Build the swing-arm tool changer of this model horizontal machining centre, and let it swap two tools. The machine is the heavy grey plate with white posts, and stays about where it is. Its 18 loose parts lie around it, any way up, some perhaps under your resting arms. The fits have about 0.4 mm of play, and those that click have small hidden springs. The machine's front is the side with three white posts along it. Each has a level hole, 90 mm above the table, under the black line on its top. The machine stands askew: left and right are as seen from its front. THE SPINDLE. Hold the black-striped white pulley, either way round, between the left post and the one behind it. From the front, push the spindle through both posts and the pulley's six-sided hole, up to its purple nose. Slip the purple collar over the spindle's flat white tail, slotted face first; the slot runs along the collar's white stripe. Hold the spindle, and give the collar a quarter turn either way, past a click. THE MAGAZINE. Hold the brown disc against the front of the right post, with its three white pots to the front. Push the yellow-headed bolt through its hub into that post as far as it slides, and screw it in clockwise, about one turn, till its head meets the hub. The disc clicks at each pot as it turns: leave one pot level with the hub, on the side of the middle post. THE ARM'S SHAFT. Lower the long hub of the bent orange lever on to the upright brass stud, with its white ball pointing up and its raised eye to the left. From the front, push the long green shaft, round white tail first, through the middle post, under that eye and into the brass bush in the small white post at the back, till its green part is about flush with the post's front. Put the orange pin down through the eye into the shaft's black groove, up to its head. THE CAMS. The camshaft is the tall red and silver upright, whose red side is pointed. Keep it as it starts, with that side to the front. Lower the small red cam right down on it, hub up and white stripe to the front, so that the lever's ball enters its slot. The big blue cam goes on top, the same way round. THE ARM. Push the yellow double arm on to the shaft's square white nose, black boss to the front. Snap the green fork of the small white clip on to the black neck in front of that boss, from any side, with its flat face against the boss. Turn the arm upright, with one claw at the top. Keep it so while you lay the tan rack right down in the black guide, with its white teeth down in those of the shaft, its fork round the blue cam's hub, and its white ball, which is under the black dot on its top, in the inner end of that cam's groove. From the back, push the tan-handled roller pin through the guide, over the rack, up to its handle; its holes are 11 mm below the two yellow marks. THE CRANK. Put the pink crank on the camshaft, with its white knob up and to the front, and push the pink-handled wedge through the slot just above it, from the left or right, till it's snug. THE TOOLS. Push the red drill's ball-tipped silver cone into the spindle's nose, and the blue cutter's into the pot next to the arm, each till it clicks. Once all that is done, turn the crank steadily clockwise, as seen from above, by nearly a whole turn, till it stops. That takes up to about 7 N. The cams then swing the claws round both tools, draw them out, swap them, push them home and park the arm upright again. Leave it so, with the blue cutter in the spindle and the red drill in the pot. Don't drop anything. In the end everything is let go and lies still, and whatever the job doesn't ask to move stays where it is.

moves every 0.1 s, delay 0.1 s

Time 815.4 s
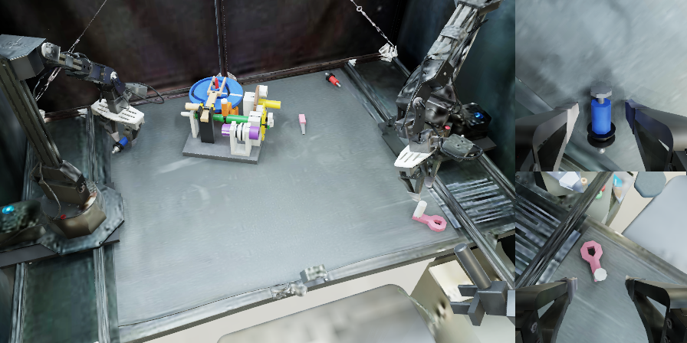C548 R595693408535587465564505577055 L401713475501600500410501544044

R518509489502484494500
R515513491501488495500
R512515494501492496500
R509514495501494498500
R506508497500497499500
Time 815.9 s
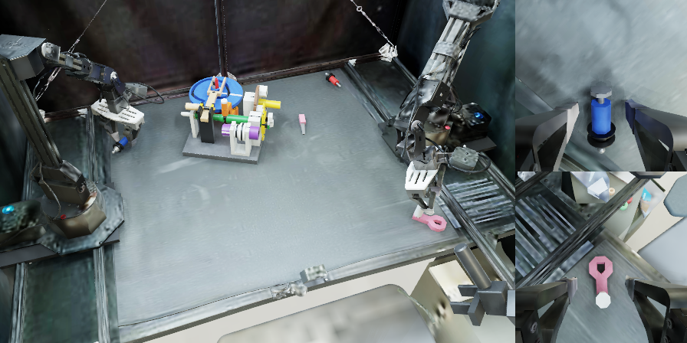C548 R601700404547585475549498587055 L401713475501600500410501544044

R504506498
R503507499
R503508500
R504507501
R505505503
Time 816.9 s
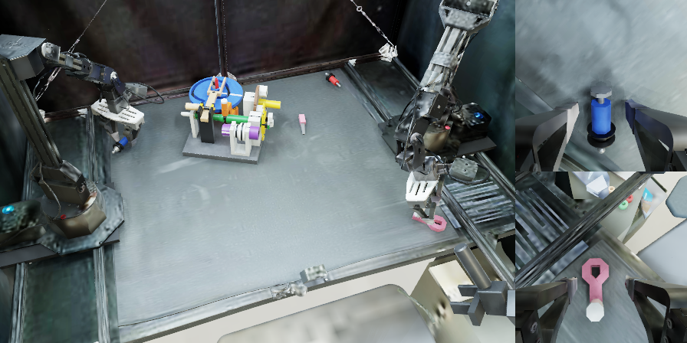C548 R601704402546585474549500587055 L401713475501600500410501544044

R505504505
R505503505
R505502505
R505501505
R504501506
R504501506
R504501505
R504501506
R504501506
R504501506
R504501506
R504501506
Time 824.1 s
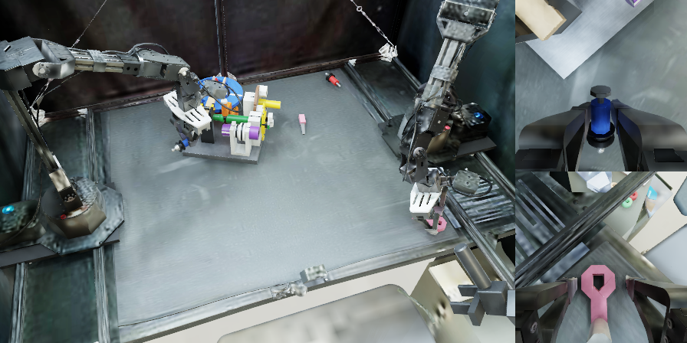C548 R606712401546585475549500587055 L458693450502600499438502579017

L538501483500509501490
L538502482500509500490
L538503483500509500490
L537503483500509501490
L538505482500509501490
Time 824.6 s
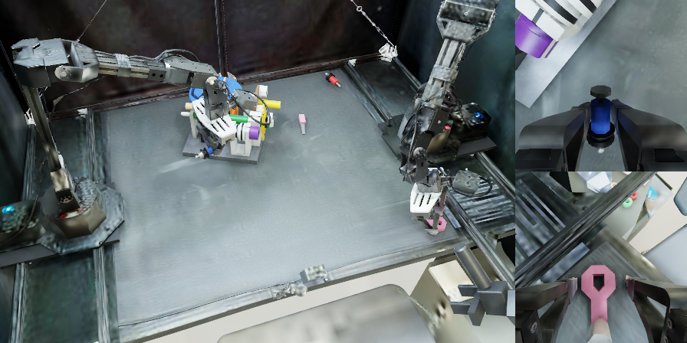C548 R606712401546585475549500587055 L473693443502600499449501586017

L539506482500509501490
L537506483500508500490
L537507483500508500490
L537510483500509500490
L537510483500509500490
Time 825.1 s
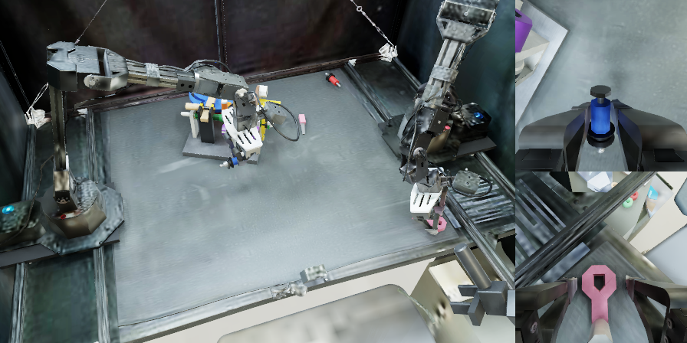C548 R606713401547585475548499587055 L490697435501600499461501592017

L535513483500509500490
L533515483500508500490
L526512487500507500490
L521512488500506500490
L517513490500505500490
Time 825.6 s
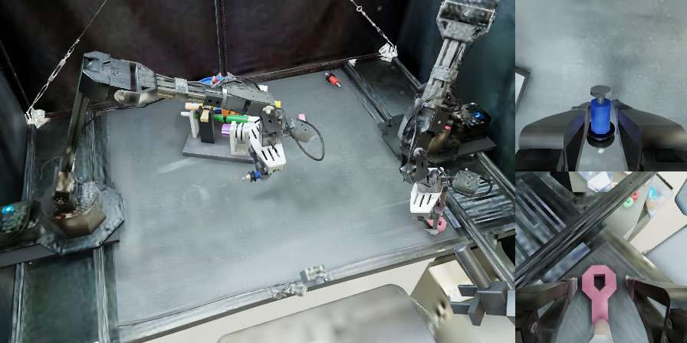C548 R606713401547585475548499588055 L502703430500600499469501595017

L515512492500504499490
L513509493500504499490
L509508495501503499490
L505508497
L502507497
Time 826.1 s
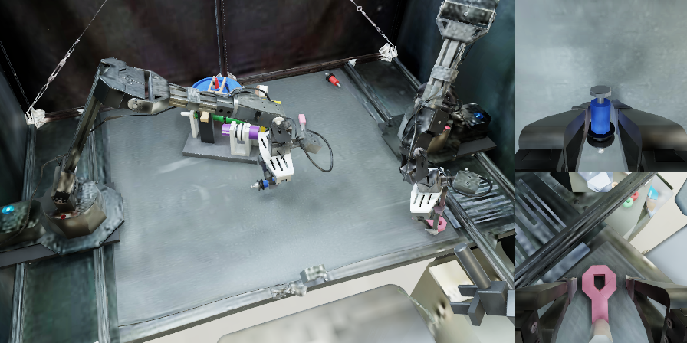C548 R606713401547585475548499588055 L506708428501600499472501596017

L501506498
L500505498
L498505498
L498506497
L498506497
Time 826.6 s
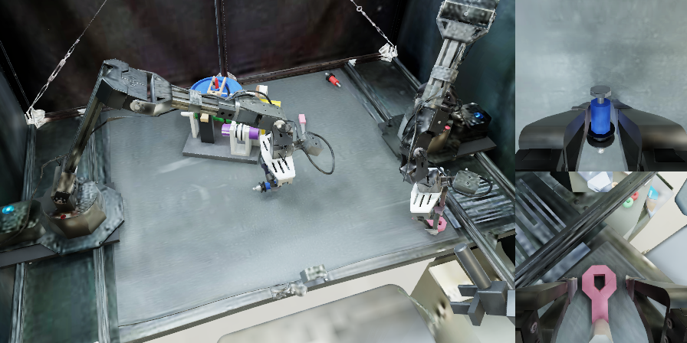C548 R606713401547585475548499588055 L507709428502600499472502596017

L497506497
L497505497
L497504497
L497503497
L497502497
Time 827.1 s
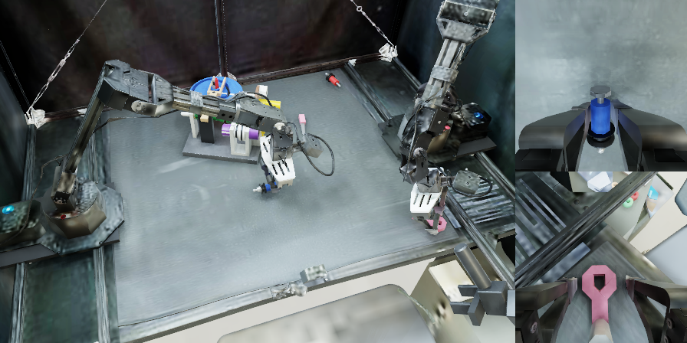C548 R606713401547585475548499588055 L507710428502600499472502596017

L497502497
L497502497
L498501498
L498500499
L498500498
L499500498
L499500498
L499500498
L498500498
L498500498
hold
R500501500500499500460
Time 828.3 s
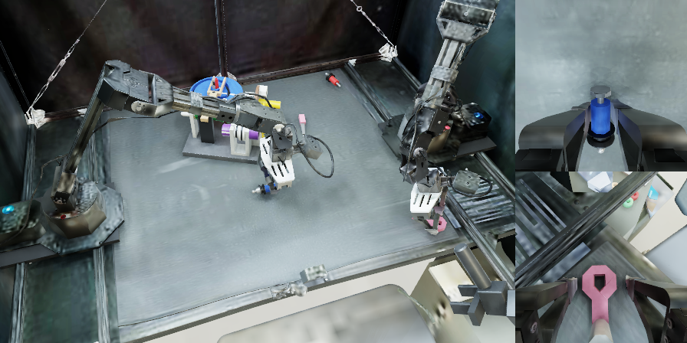C548 R606713401547585475548499588049 L506711427501600499473501596017

R500500500500499500460
R500501500500499500460
R500501501500500500462
R500501501500500500462
R500501500500500500462
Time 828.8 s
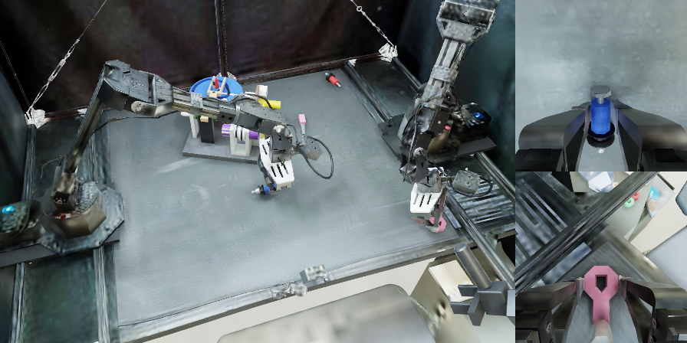C548 R606713401547585475548499588039 L506711427501600499473501596017

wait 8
R500494500
R500488499
R500476500
R499468499
R498469497
R497474496
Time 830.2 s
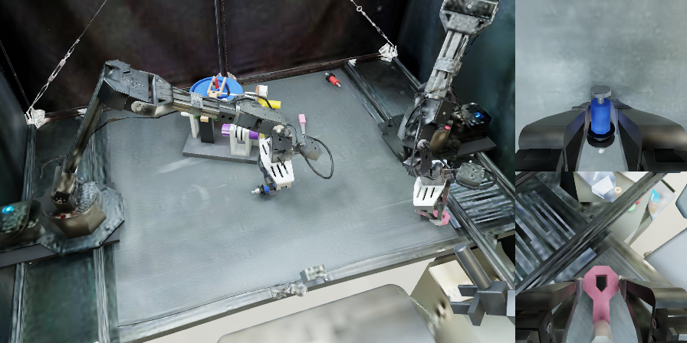C548 R607705402548585477548498588039 L506711427501600499473501596017

R497481496
R497485495
R497489495
R497490495
R497492495
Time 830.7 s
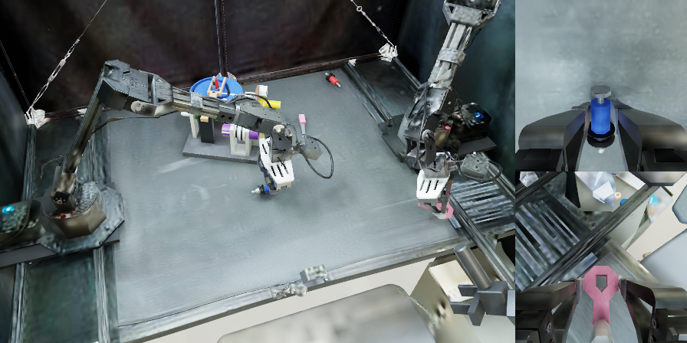C548 R607701403548585477547498588039 L506711427501600499473501596017

R497493495
R497494495
R497495495
R497496496
R498498498
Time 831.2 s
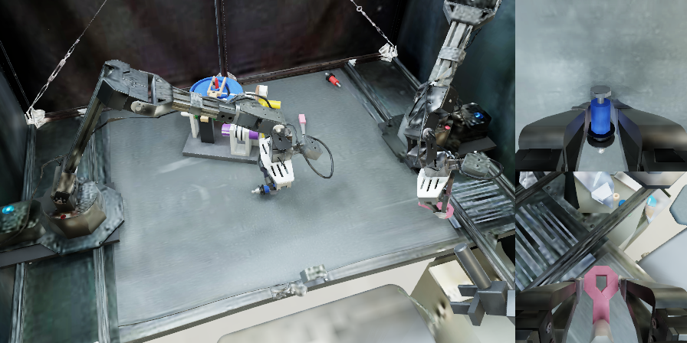C548 R606700402547585476547499588039 L506711427501600499473501596017

R499498499
R499498499
R499499499
R499499498
R499499499
R499499499
R499499499
R499499499
R499499499
R499499499
R499499499
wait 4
L500501500500504500490
L500501500500507500490
L500501500499512500490
L500501500499516500490
L500502500500519500490
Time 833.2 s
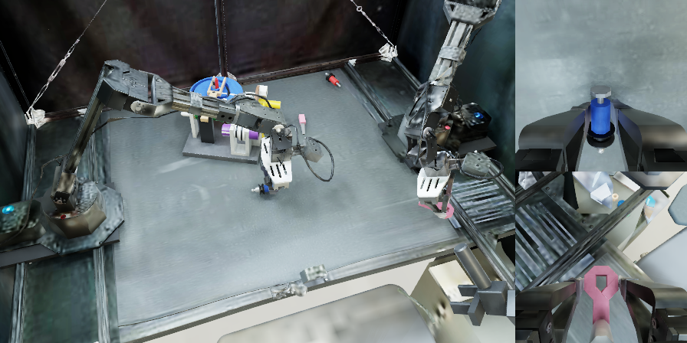C548 R606699401547585476548499588039 L506711427501600499490501599017

L500503499500519500490
L500503499500519500490
L500503498499519500490
L499503498499519501490
L499503498500519501490
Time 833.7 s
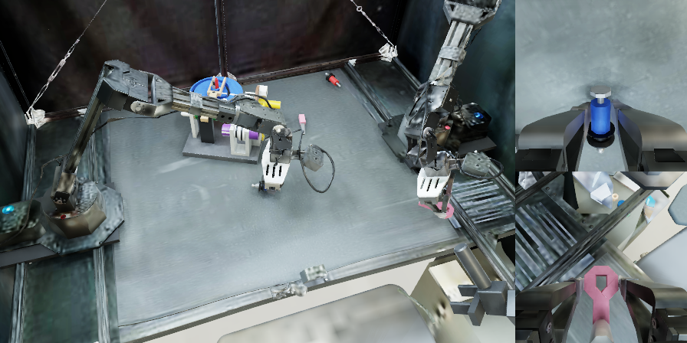C548 R606699401547585476548499588039 L506711427501600499520501598017

L499504497500519501490
L499504497499519500490
L499504497499516500490
L498504498500512501490
L499502498500508501490
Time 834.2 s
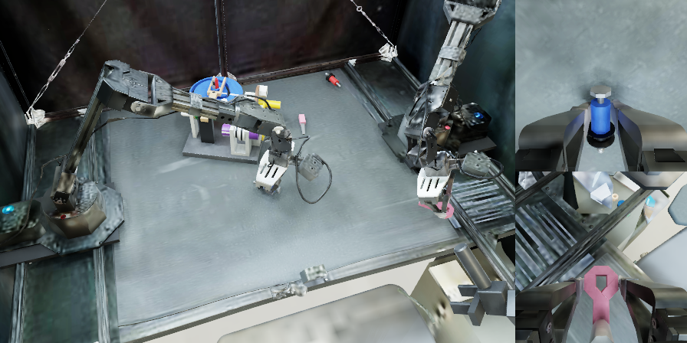C548 R606699401547585475548499588039 L506712427501600499542500591017

L499502497499505501490
L499502497499503501490
L499502498
L500502498
L500502498
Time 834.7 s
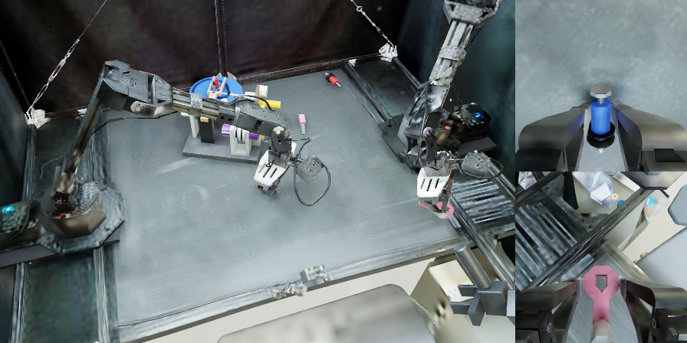C548 R606699401547585475548499588039 L506712427500600499546500589017

L500502497
L500502498
L500502498
L500502498
L500502498
L500502498
L500502498
L500503498
L500503498
L500502499
L500502500
L500502500
L500502500
L500502500
L500502500
L500502500
L500502500
L500502500
L500502500
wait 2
L501500500
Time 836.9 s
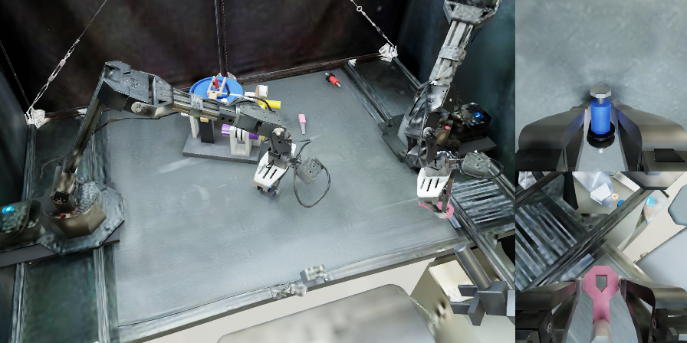C548 R606699401547585475548499588039 L506712426499600499546501589017

L501501500
L501502500
hold
L500502500
hold
L500502500
L499503499
